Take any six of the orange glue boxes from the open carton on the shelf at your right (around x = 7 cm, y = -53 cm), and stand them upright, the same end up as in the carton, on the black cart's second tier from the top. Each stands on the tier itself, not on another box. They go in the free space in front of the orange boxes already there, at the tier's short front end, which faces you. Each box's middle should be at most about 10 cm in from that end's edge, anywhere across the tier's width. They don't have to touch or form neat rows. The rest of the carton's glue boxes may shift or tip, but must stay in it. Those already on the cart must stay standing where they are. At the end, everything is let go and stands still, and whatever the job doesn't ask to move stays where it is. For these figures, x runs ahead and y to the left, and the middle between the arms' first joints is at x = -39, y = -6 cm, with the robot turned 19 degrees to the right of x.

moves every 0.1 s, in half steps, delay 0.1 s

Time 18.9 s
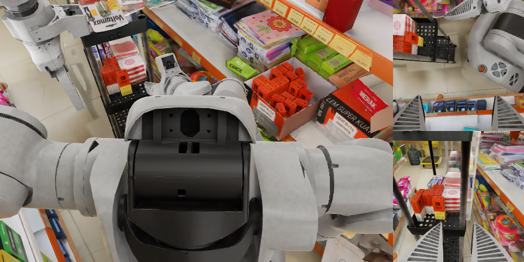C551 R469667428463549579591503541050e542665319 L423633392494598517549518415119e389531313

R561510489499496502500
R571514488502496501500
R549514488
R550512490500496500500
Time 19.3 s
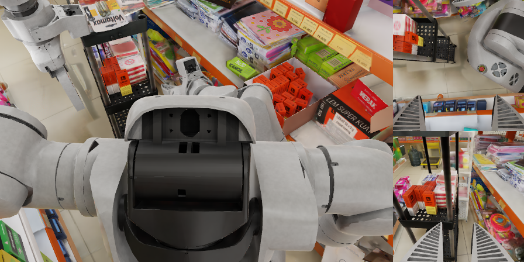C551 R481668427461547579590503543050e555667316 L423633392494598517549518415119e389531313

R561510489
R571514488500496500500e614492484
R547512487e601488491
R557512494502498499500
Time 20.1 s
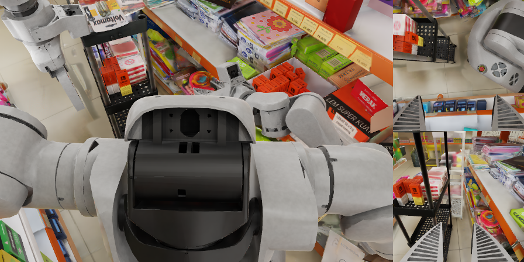C551 R505670424457546578588504547050e587661307 L423633392494598517549518415119e389531313

R565512490
R576518487501496498500
R549518486
R549520486500498500500
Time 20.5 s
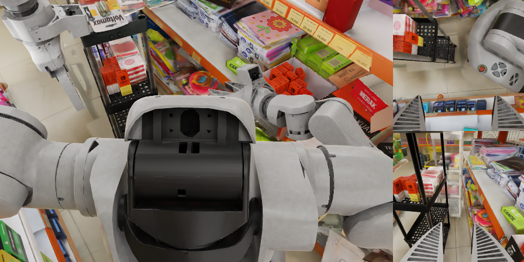C551 R516671422454545577587504549050e600654298 L423633392494598517549518415119e389531313

R565514490
R572522484500496500500
R549522486
R550524484
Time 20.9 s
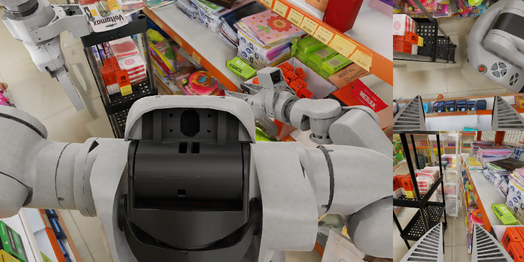C551 R529672421453543577586504551050e607648289 L423633392494598517549518415119e389531313

R563516488500498500500
R572520486500496500500
R545520487
R547520487
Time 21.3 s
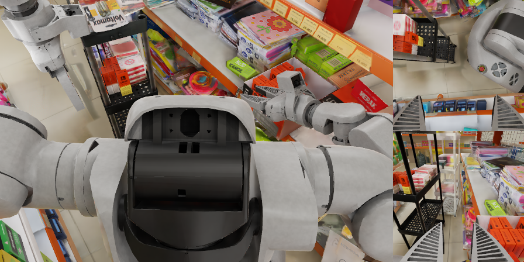C551 R540674420451542577585504552050e610643281 L423633392494598517549518415119e389531313

R563512489500496500500
R571518488
R571520488499498502500e495494470
R571518488501498502500
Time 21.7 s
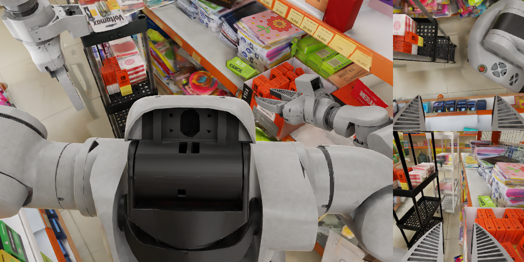C551 R553675418449541576584504554050e610640276 L423633392494598517549518415119e389531313

R567514490
R563514489500498500500
R558512490
R551512493500498500500
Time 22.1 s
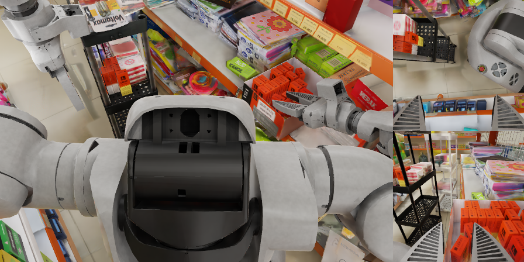C551 R566677417448540575583504555050e610639273 L423633392494598517549518415119e389531313

R539510494
R528506495
R524506496500498500500
R522506495
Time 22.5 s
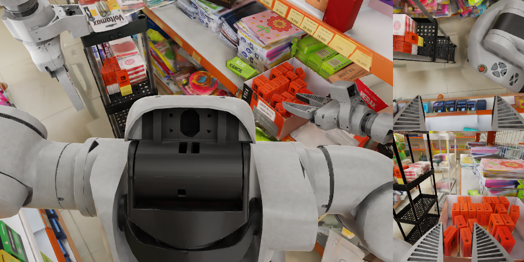C551 R572678415447539575583505556050e610639273 L423633392494598517549518415119e389531313

R521504497
R517502498
R515504498
R513502497
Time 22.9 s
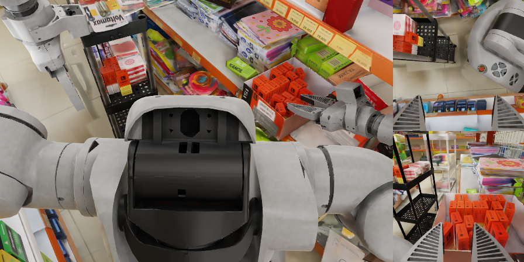C551 R575678415447539575583505556050e610639273 L423633392494598517549518415119e389531313

R513502497502498499500
R513504497
R511506497
R505504497
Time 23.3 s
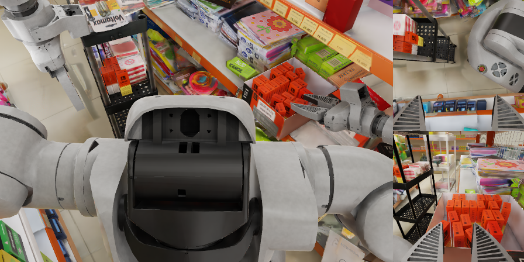C551 R577678415446538575582504557050e610639273 L423633392494598517549518415119e389531313

R501504498
hold
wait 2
R498512501498498499475
R495522505498498499475
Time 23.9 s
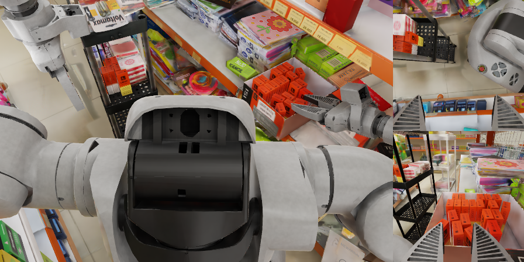C551 R577680415446539575582504557036e610639273 L423633392494598517549518415119e389531313

R495520505500498500490
R497516505
R497514505
R497512505
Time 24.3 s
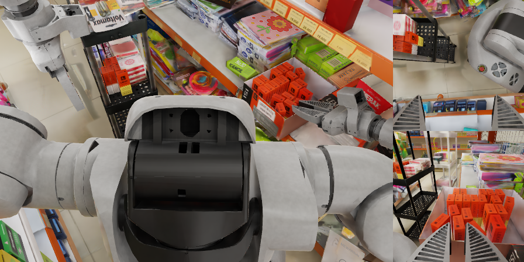C551 R576684415445539574581505558025e610640274 L423633392494598517549518415119e389531313

R496508507
R496504509
R497504510
R496504509
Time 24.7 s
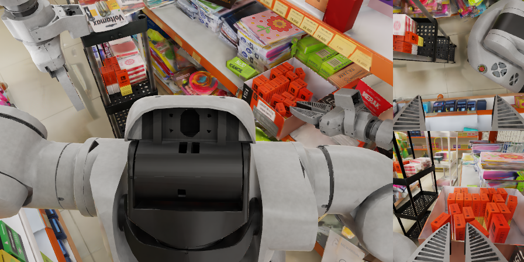C551 R575685416445539574581505558025e610641275 L423633392494598517549518415119e389531313

R494504509
R494504509
R497502505
hold
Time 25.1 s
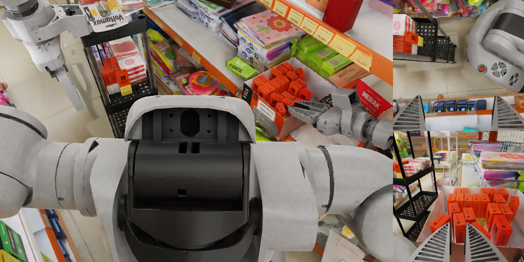C551 R574685417445539574581505558025e610641276 L423633392494598517549518415119e389531313

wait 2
R501502504500500500506
R503502505500500500506
R505500503500500500505
hold
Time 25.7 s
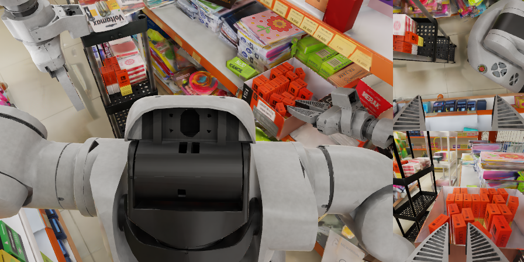C551 R575686418445539574582504558030e610641276 L423633392494598517549518415119e389531313

hold
hold
hold
hold
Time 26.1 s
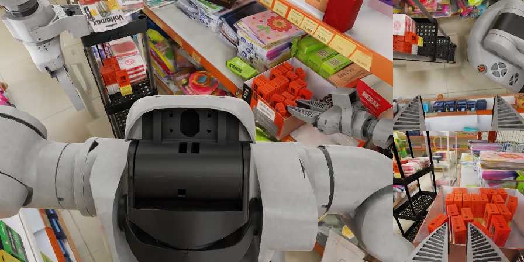C551 R575686418445539574581504558031e610641277 L423633392494598517549518415119e389531313

hold
R497500503
R494500507
R497500505500500500479
R501500502500502500479
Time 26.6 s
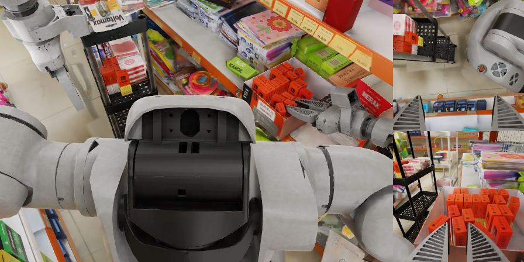C551 R574685419445539574581504559020e610641277 L423633392494598517549518415119e389531313

R501500502500502500492
R502502501
hold
hold
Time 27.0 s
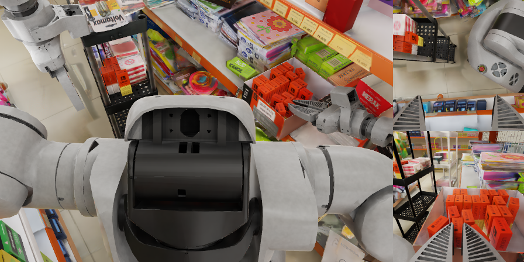C551 R574685419445539574581504558014e610641277 L423633392494598517549518415119e389531313

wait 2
R500478500
R500456500
R502434494505500503500
R503426488511500507500
R505422481515498512500
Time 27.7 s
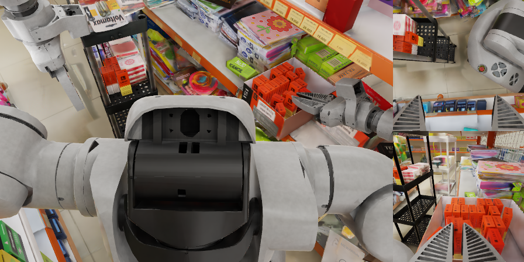C551 R575674419445535576582503557014e610640275 L423633392494598517549518415119e389531313

R507420479519498515500
R509422480518500517500
R511426482519500515500
R505456489512500509500
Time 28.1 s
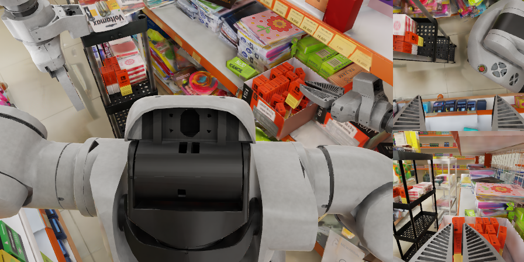C551 R577659415442520579581504558014e607642271 L423633392494598517549518415119e389531313

R501484496
R499494498
R499494498
R499494498
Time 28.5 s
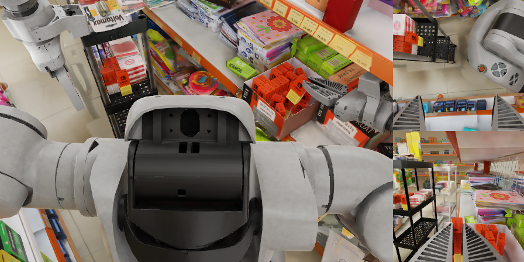C551 R577658415442518580581505558014e606642270 L423633392494598517549518415119e389531313

R498492499
R500494500
R500496500
hold
hold
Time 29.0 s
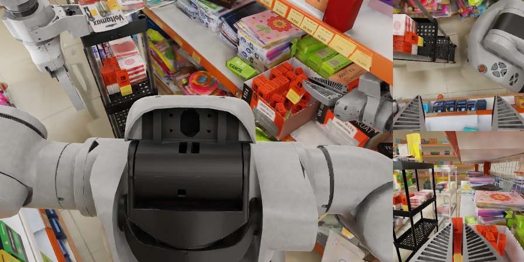C551 R577657415442517579581505558014e606642269 L423633392494598517549518415119e389531313

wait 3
R470498503
R441496505
R452504500
R452506500
R439508505
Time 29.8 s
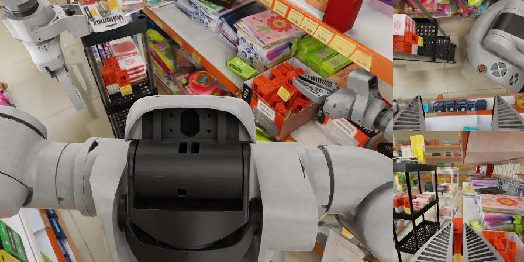C551 R568655416442516580581504558014e605643269 L423633392494598517549518415119e389531313

R425506503
R452506502
R451506504
R438506507
